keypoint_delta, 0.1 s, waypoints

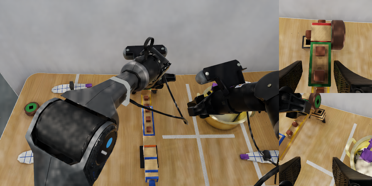R 162 481 329, -38 79 48, 88 16 44, 50. L 16 531 441, -3 87 49, 100 0 6, 49. Camera 661, 0 80 60, 100 0 0

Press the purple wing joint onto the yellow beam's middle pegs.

R548527525594513567618493488 L425457503499495512499513472
